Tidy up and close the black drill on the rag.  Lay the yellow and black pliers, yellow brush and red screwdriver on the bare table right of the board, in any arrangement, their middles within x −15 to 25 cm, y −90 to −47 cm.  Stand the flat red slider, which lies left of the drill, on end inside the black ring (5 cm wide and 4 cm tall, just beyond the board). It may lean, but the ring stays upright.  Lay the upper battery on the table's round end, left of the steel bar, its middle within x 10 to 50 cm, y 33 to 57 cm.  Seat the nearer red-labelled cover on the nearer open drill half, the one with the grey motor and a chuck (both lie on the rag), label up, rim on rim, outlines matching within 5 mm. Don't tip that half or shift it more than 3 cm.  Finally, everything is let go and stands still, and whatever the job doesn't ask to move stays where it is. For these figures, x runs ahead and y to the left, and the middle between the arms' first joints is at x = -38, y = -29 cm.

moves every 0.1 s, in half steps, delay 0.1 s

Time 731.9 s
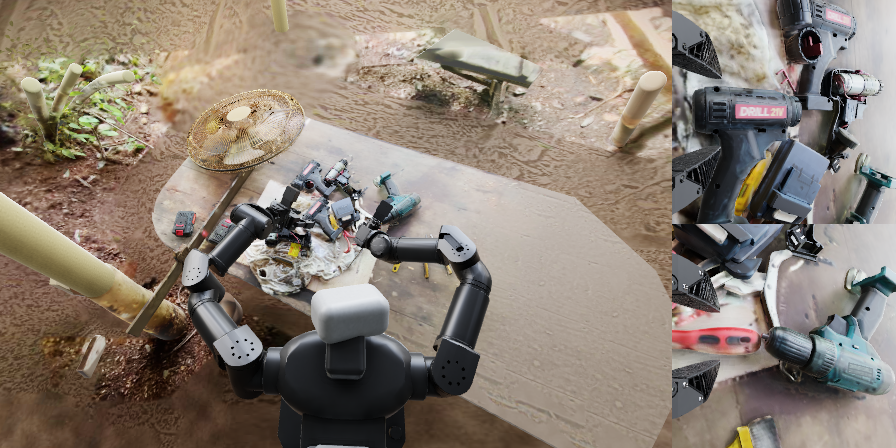C562 R534829415516587546582514445049e586733342 L468829434544576548579493439069e405754333

R496522500 L500524498
R496518500 L500520500
R498510500500498500466 L500514500500500500468
R498504500500498500466 L500508498500500500468
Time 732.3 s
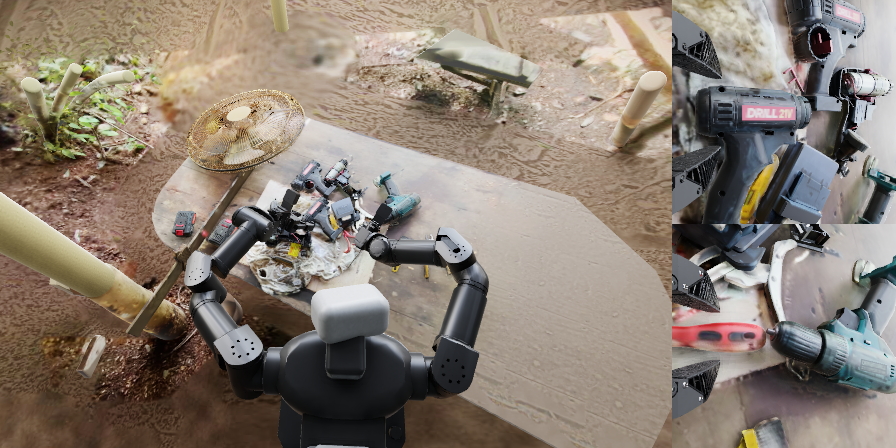C562 R534833415516588545582514444045e586736343 L468833434544576548579492439066e406756333

R496500500500498500475 L500504498500500500476
R498500500500498500486 L500504498500500500487
R498500500500500500486 L500504498500500500487
R496500500500500500486 L500504498500500500487
R498484500 L500488498
R498468500 L500472498
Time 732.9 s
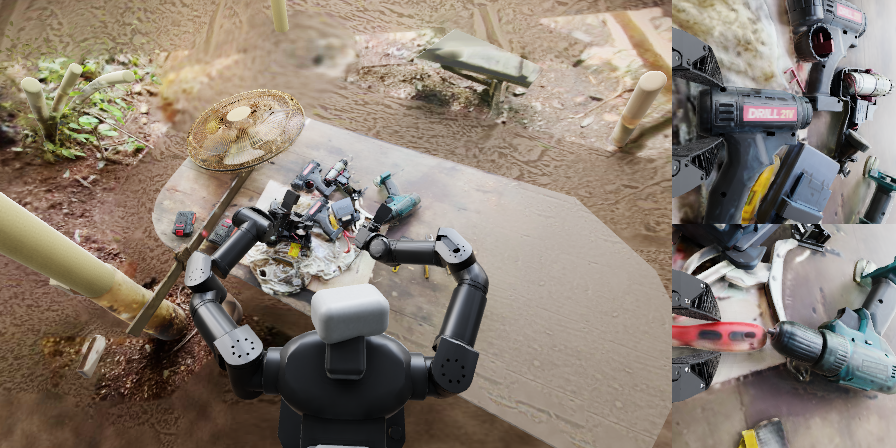C562 R534833415516588545582514444031e586736343 L468833434544576548579492439051e406756333

R499436506 L494446497502490500490
R501412510504498500490 L486426501508480499490
R503400514 L484418498510480497490
R505402514 L477424488510480497490
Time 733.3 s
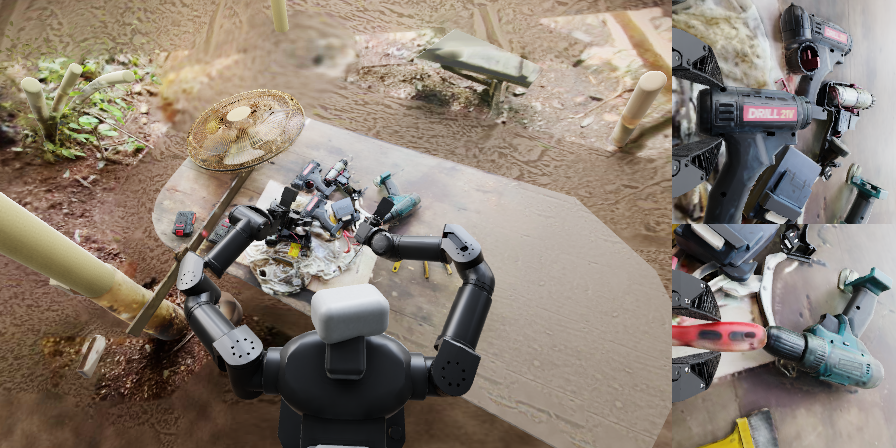C562 R534823415517588545582513444031e588731342 L467824433540575552583494445051e402754331

R503440512 L485454493506488499490
R499476508e510496495 L496484498
Re506506497
hold
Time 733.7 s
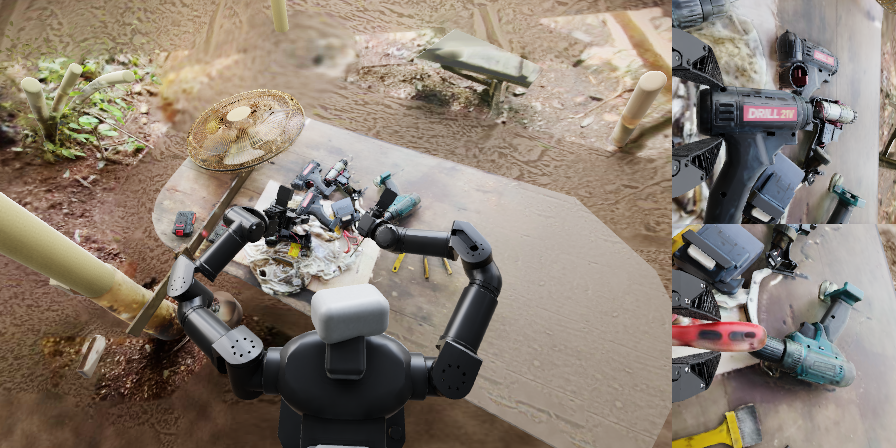C562 R535811417517587547582514445031e591725341 L464815432535573559588495453051e397753328

hold
hold
R511498509502498500490e510498495
R545498534508496499490e525494488
R596498563514492497490e544490478
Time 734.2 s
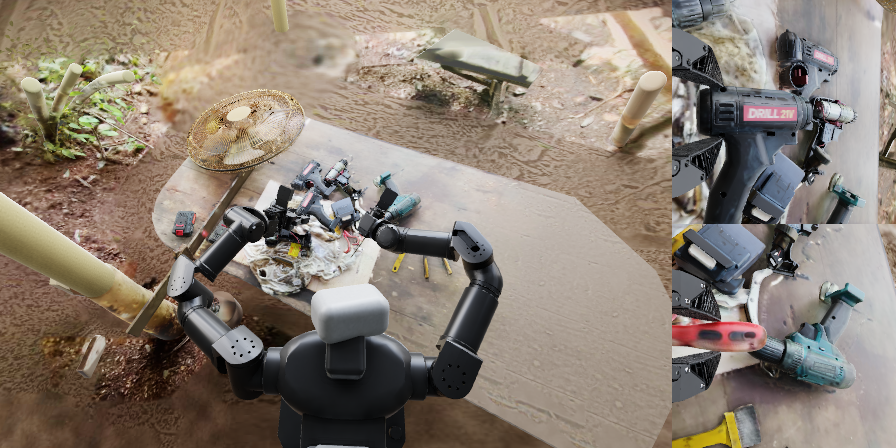C562 R537811418515587548583515446031e593725340 L464815432535573559588495453051e397753328

R648498578517490492490e561484464
R688502574515490491490e572484453
R716512550509490489490e577486444
R735522518503490490490e578488434
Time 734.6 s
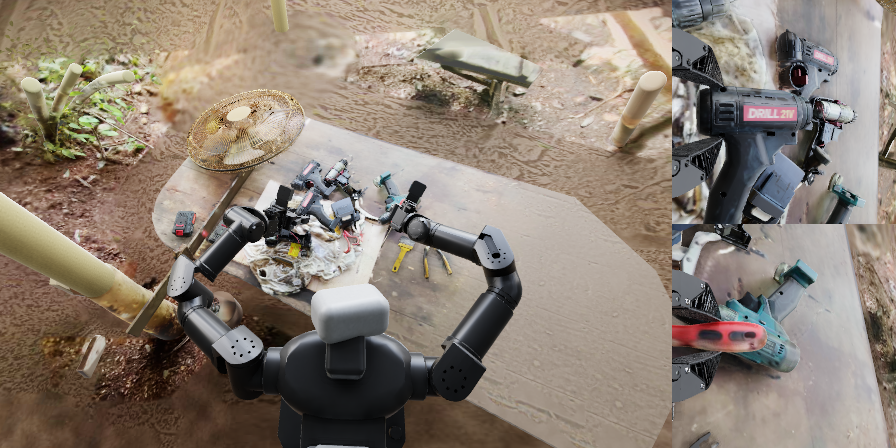C562 R567813432513581558589516457031e606723332 L464815432535573559588495453051e397753328

R737536477497492494490e575492426
R725546440490494499490e569498425
R696552411486496501490e557502428
R660546406486500505490e546504437
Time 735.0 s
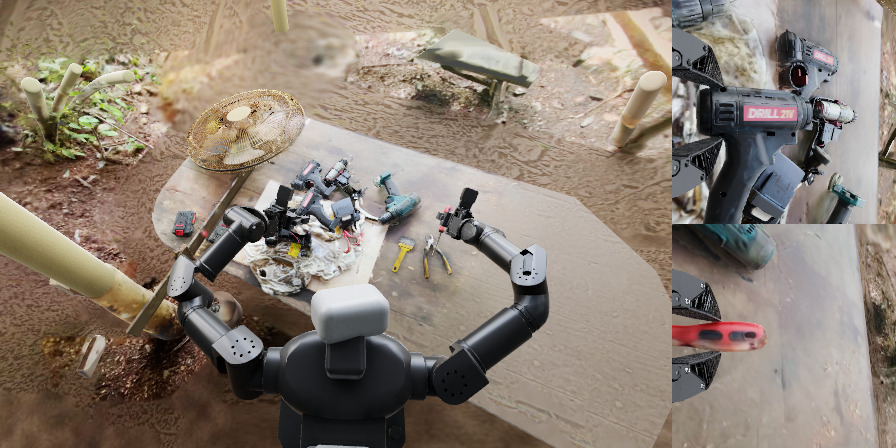C562 R612821424510583555592512464031e620722318 L464815432535573559588495453051e397753328

R614538415487502507490e531504451
R567520447492502505490e517502470
R524504482e507500489
R502496502
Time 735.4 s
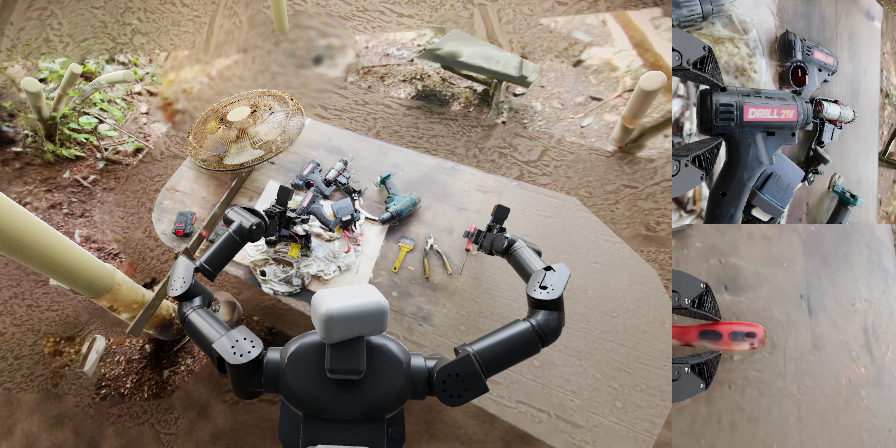C562 R632829409508587548592513463031e626723309 L464815432536573559588495453051e397753328

R498494504
R498496504
R498496504
R498496502
R498496502
R498496504
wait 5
L498498500e498498498
L493494495502494500490e491494493
L485488489502486502490e481490486
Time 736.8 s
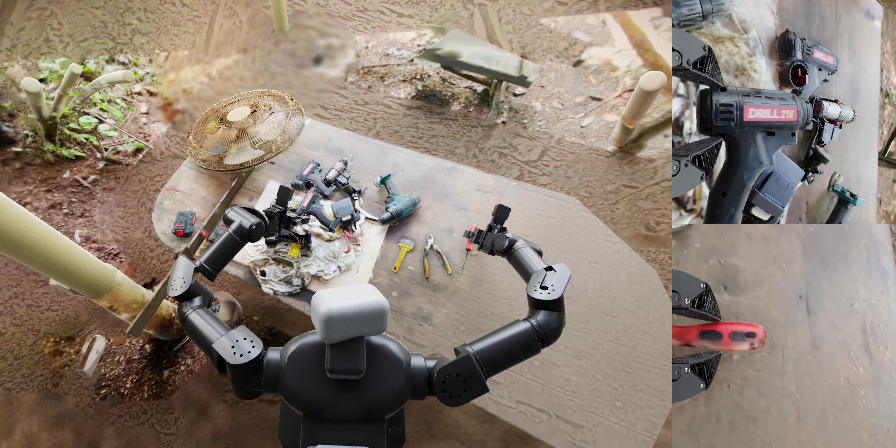C562 R632828410507587549592513463031e626723308 L464814432535573559588495454051e397753327

L474488480502482502490e474484480
L465490471500478502490e467480475
L452498456497472506490e467478471
L446504445493470507490e467478469
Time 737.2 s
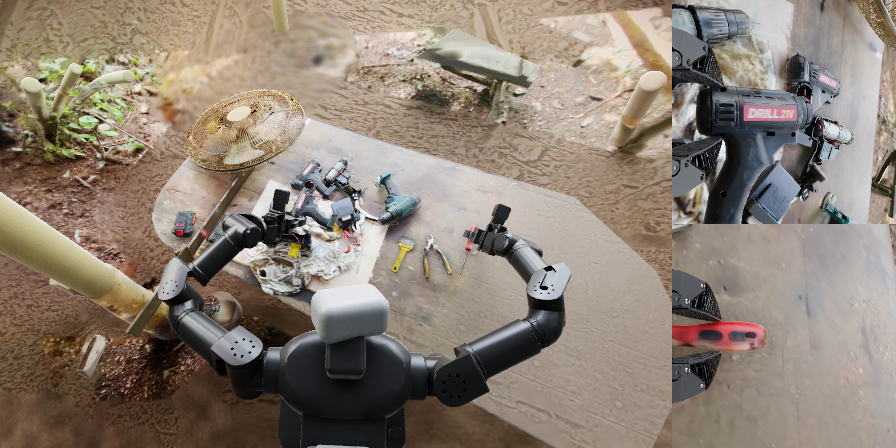C562 R632828410507587549592513463030e626723308 L458812427525573564595496468051e391750323

L446510435489470507490e469480467
L441516431487470507490e471480469
L447516433485474508490e475482470
L456514444487480507490e482488478
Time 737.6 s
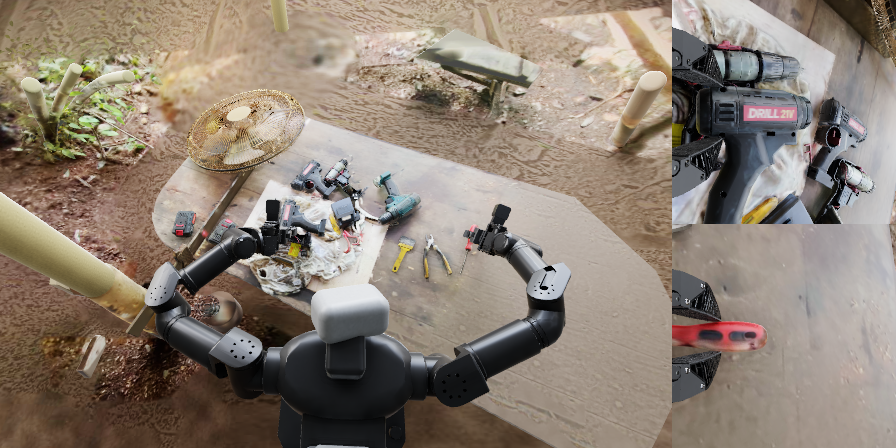C562 R632828410507587549592513463030e626723308 L448814415509578562599498488051e386746318

L475508466492488503490e489492485
L489504487e493496493
L494500499
hold
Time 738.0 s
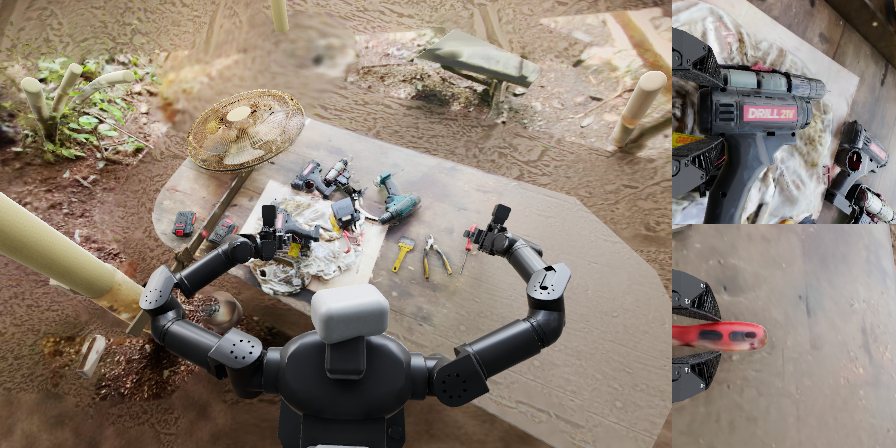C562 R632828410507587549592513463030e626723308 L443816407501583556600500498051e383744314

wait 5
R500502500 L488504501
R500504500 L476506502
R500506498 L468510503
R500506498 L478508500
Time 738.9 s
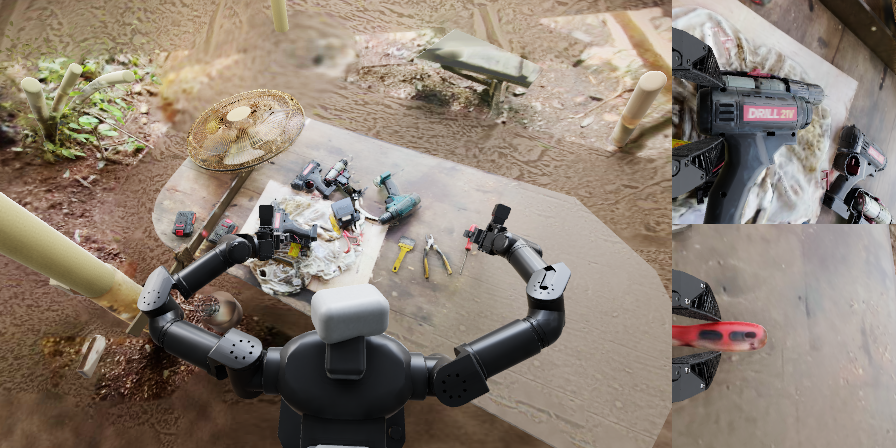C562 R632828410507587549592513463030e626723309 L440816408501582557600500498051e383744313

R500508498 L480510500
R500510498 L478512500
R502508498 L476512498
R502510498 L482514498500500500490
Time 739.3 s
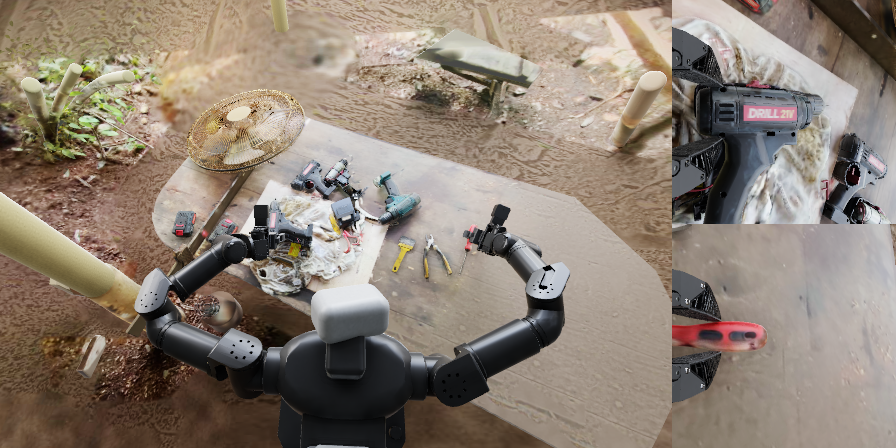C562 R632829410507587549592513463030e626723309 L435817409501582557600500498051e381743312

R502512498 L484516498
R500518496 L488526497
R502520496 L494532499
R500522496 L500532496
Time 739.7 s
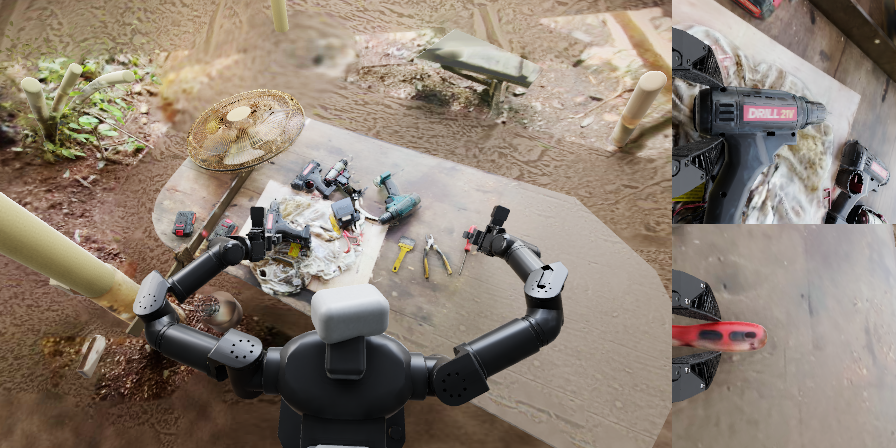C562 R632831410507587549592513463030e626724310 L432820409501582558600500498051e381743310

R502520498 L504532496
R500522498 L502530498
R502516498 L502526496
R502512496 L502518498
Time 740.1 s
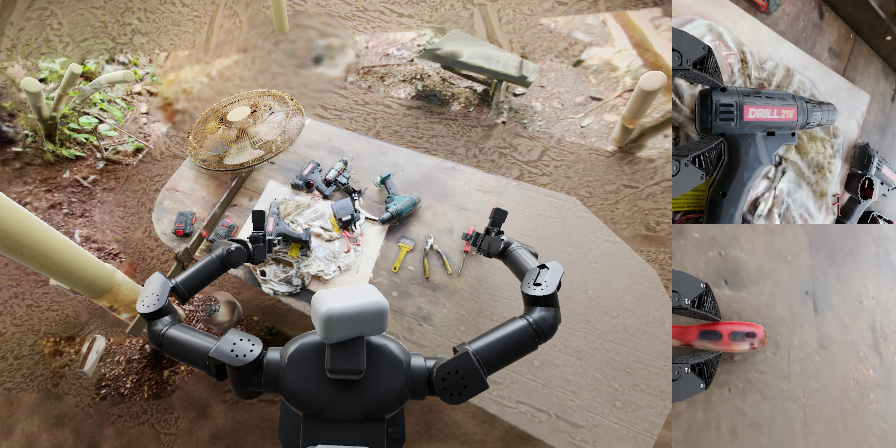C562 R632834410507587549592513463030e625725311 L432825409501582557600500498051e381745311

R502506498500502500517 L504510498500502500515
R500506498500502500517 L502506498500500500515
R500504498500500498514 L502504498500500500512
R500504496500500498505 L502504496498500500506
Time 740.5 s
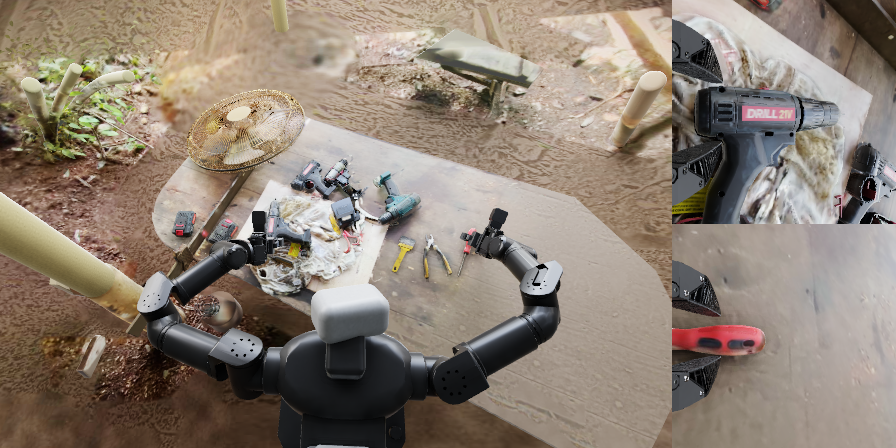C562 R632835410507587549592513462043e625725311 L432827409501582558600500498062e382746311

R502504498 L502504496
R502504498 L502504498
R502504496 L502504498
R502504496 L502504498
R502482496 L502482498
R504460496 L502460498
